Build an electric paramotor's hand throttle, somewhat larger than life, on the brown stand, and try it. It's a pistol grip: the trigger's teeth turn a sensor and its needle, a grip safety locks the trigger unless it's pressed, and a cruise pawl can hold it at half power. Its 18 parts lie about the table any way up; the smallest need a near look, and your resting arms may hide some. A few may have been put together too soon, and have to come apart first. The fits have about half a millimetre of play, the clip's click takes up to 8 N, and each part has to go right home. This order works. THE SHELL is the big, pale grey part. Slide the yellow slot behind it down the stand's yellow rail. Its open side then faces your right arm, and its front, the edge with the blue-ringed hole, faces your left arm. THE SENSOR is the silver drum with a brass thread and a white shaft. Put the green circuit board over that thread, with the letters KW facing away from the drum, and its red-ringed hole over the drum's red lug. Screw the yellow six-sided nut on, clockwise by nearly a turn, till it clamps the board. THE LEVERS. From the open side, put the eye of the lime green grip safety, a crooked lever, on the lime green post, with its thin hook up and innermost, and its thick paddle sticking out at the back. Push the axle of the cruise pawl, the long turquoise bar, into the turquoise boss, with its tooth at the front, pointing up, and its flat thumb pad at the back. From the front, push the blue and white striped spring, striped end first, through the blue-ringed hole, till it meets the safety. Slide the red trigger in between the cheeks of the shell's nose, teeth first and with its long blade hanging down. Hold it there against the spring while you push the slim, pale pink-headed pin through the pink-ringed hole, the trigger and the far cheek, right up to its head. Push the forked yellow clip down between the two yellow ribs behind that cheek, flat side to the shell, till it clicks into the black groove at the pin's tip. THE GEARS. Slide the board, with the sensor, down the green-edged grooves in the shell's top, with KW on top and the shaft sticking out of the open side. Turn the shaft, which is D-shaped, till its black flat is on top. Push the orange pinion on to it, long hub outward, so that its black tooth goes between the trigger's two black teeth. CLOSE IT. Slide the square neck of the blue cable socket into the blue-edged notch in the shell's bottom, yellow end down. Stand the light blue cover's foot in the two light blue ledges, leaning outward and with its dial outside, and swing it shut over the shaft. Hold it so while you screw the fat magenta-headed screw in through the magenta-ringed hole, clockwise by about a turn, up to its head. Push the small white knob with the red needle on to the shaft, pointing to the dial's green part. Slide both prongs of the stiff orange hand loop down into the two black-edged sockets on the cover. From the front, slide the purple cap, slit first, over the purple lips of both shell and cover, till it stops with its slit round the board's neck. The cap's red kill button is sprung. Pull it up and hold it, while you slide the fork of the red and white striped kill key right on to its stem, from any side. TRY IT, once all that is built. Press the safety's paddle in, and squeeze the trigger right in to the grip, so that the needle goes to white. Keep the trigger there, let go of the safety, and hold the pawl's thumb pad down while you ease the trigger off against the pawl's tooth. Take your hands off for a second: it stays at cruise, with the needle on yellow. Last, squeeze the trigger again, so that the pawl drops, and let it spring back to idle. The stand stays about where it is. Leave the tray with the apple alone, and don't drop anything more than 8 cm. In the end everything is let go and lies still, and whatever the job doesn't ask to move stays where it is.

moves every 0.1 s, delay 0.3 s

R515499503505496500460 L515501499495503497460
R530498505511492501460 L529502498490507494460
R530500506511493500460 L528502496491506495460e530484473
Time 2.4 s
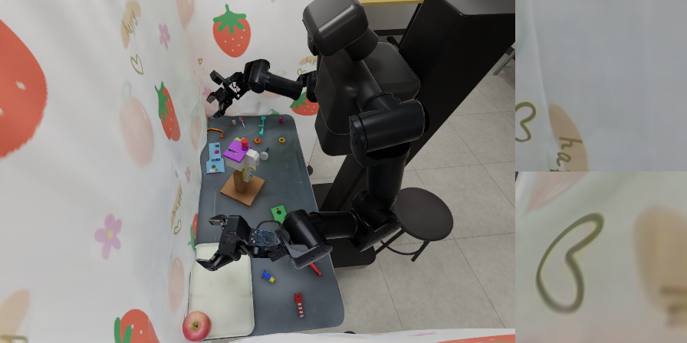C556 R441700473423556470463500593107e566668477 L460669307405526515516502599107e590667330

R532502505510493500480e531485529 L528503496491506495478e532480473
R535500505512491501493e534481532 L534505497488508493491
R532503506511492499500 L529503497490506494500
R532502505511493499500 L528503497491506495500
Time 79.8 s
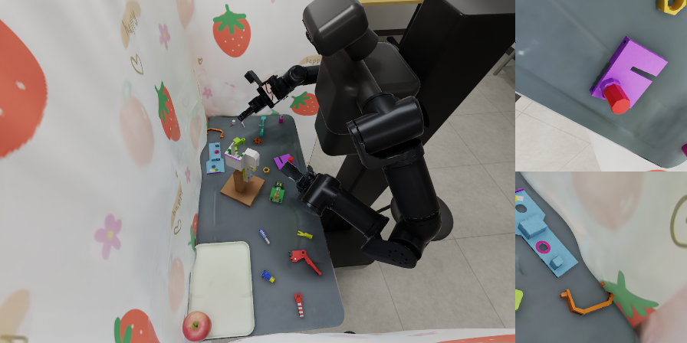C556 R483694457429570492536546581038e600650495 L555724395509573568564444552051e600654307

L482498519493516509500
L482498518493516509500
L481498517492516508500
L480498517492516508500
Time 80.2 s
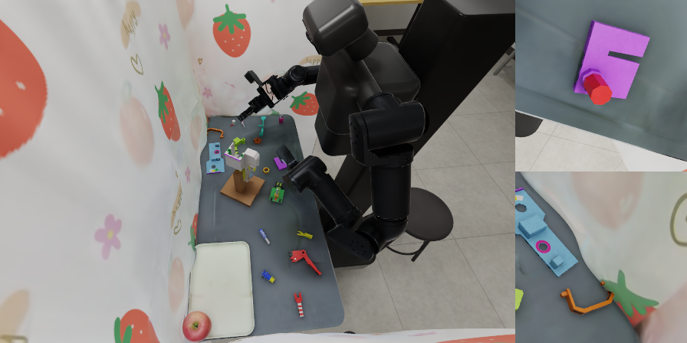C556 R484695457429570493537546581038e600650495 L548723403515581557580456541051e583663313

L479498516493516509500
L479499514492516509500
L475500510491516509500
L470500509492516510500
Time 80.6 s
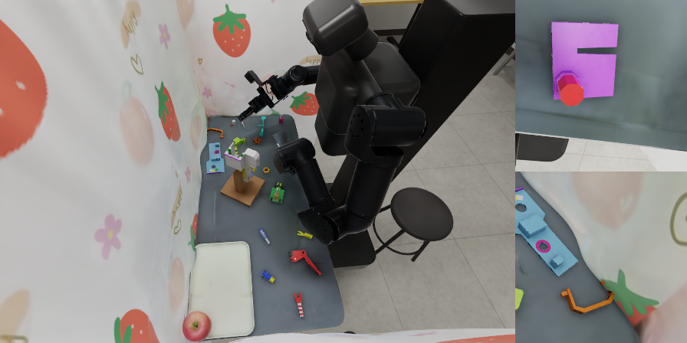C556 R484695457429570493537546581038e600650495 L542722410518588544591468526051e561665322

L472500507492516509500
L475500506492516509500
L473500503491516509500
L474500501491516509500e455463524
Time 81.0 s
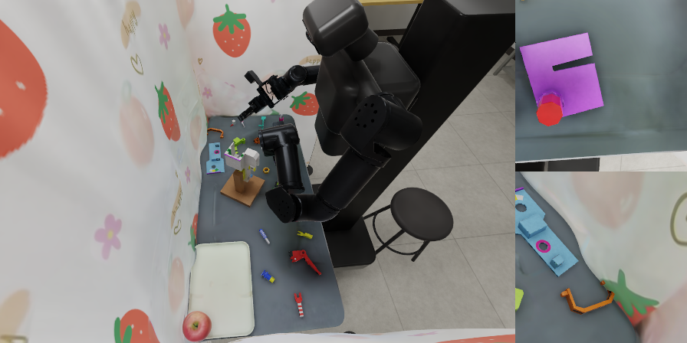C556 R484695457429570493537546581038e600650495 L534722414517594530598480507051e537658330

L471500498492516509500e458459522
L469501495492516510500
L471503494492515510500
L477504495492514508500
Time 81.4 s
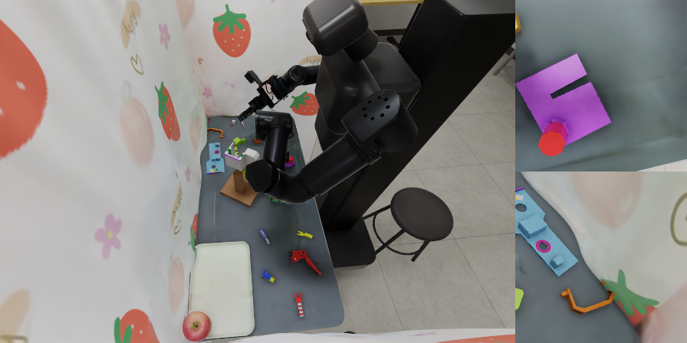C556 R484695457429570493537546581038e600650495 L526722416513598516598489486051e520647340

L482504496494510506500
L489507497497506504500
L495510498498503502500
L498510498
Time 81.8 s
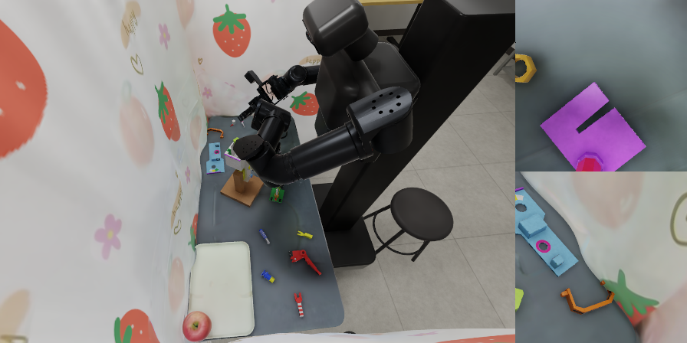C556 R484695457429570493537546581038e600650495 L516723415504600504594497467051e510635347

L502510499499502500500
L499508500
L500508499499502500500
L499508499499502501500
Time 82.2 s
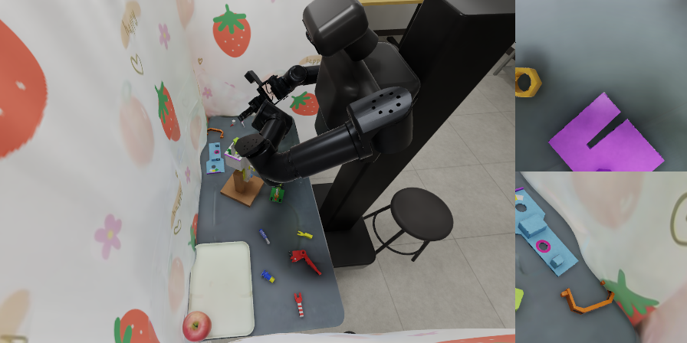C556 R484695457429570493537546581038e600650495 L513726414501600501593499463051e511636349

L501507500
L502504500
L502502500
hold
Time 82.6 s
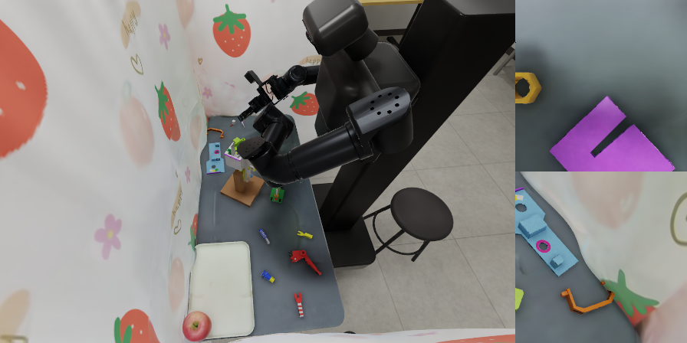C556 R484695457429570493537546581038e600650495 L512729414500600500592500460051e512638349

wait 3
L500507500
L501512500499501500500
L502510499
L505510499
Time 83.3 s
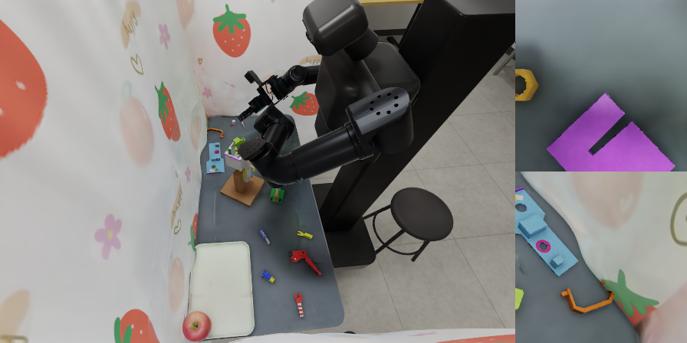C556 R484695457429570493537546581038e600650495 L513730414500600500592500460051e513639349

L501509500
L500508499
L501507499
L501507500
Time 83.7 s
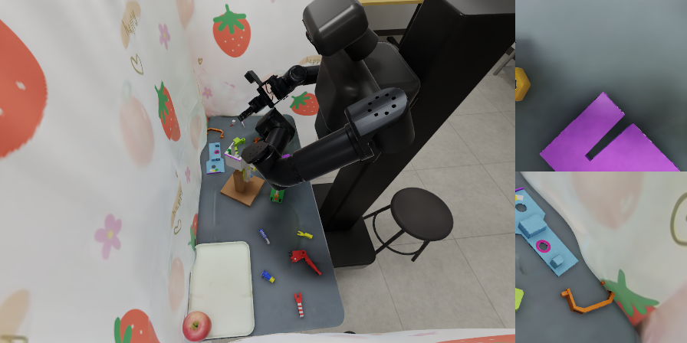C556 R484695457429570493537546581038e600650495 L513734414500600499591500459051e515642349

L500507500
L502507500
L501504499
L501501499
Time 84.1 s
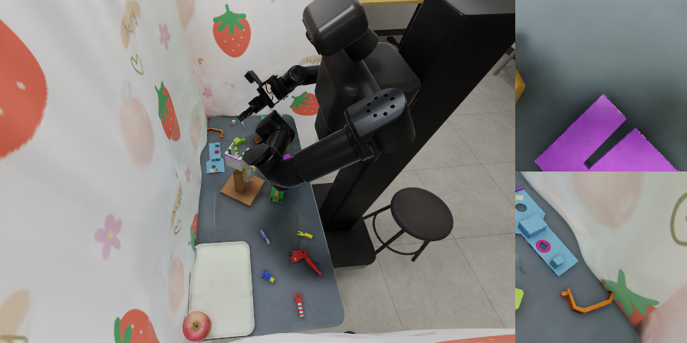C556 R484695457429570493537546581038e600650495 L513737414500600499591500459051e517644349

L500500500
hold
L500500500500500500460
L500500500500500500460
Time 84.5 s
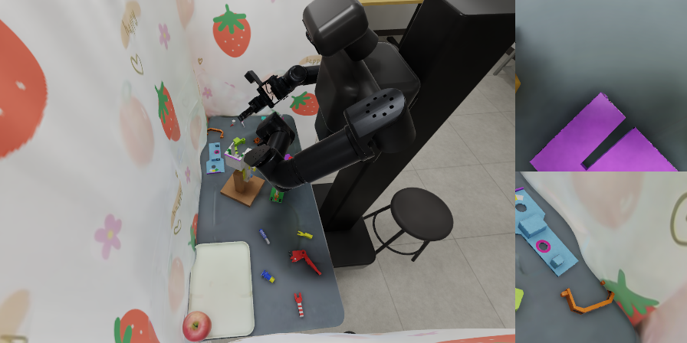C556 R484695457429570493537546581038e600650495 L513738414500600499591500459051e518645349

L500500500500500500461
L500500500500500500474
L500500500500500500474
L500500500500500500474
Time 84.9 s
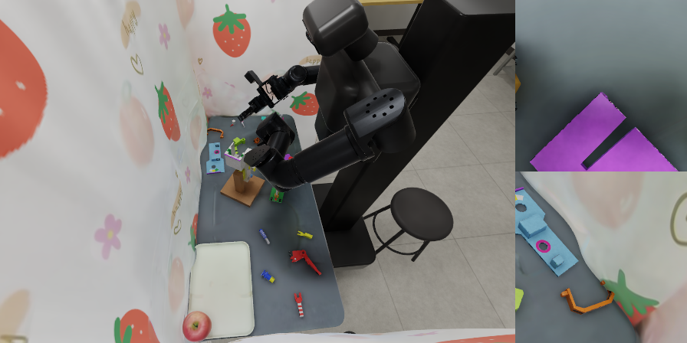C556 R484695457429570493537546581038e600650495 L513738414500600499591500459027e518645349

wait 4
R505505493496503497522 L502485498501498499490
R511509485492506493522 L504470497501497499490
R510509484491505493515 L502469499501497499490
R508507485492505494500 L510475493502493498490
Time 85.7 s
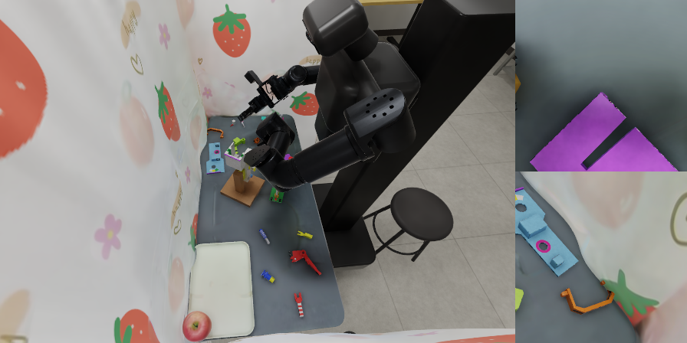C556 R484695457430571493538546580041e600650494 L514737413500600499592499460027e518645349

R509508486492506493500 L518478484503489498490
R509508484491506493500 L523480483504489497490
R509509485492506494500e500502497 L525482483504489497490
R509509484491506494500e499500500 L521478479503486500490e488481481
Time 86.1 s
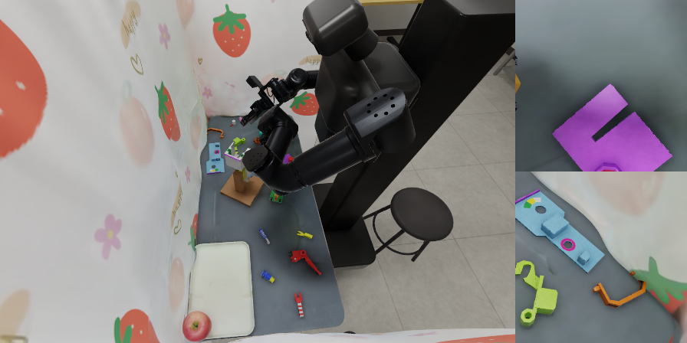C556 R489699451437577489549550571060e601652489 L516727410502600500595498467027e516643344

R511510483492504493500 L523475475503484500490e494487475
R511510485492505492500 L523473468502482500490e502494466
R511510484491506492500 L519473462501480501490e508498459
R509509485492506494500e499500501 L515475462500481501490e508494457
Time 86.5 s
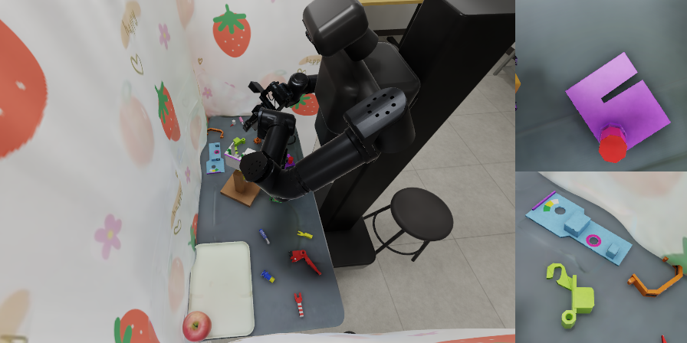C556 R493702445444581485560553560060e602653486 L525723405505600504598496479027e516642337

R510509484492506494500e498499506 L506481460499482500490e505487456
R513510483492504493500 L493489460497485501490
R512509484492504493500 L487492464497488502490
R511509485492506492500 L486494468497488501490
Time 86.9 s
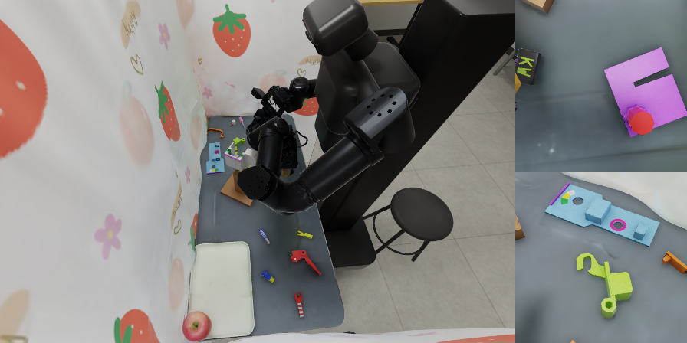C556 R497706439451584479570553547060e603654483 L532715393503600506600497501027e517639325

R512509485491506492500e499500502 L483494468496488501490e497473475
R512508485491506493500e497499508 L482495469495488501490e495470478
R515511483491506492500 L487496479497494502490
R517512479489507490500 L494499492
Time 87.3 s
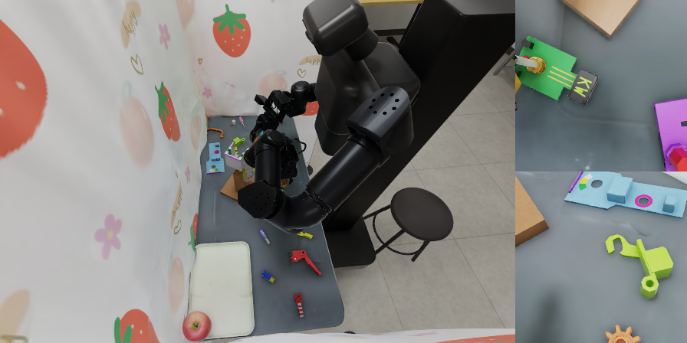C556 R502709433458586472579550535060e604655480 L528712379502600503598498520027e519634312

R519513478488508489500e503499496
R519512478488509489500e501499502 Le493490503
R521512479488507489500 Le492488503
R521512479488507490500 L499499499
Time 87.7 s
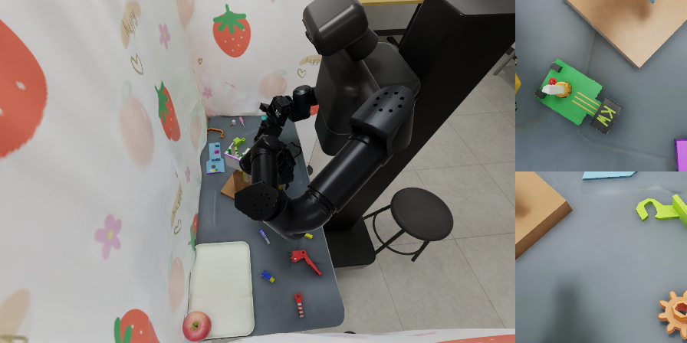C556 R508713425466586463588543519060e605654479 L524711372500600499596500528027e519627307

R521513480488509489500
R522512479488509489500e502498504
R520512480488509489500e498498510
R521513481489506489500 Le493490503
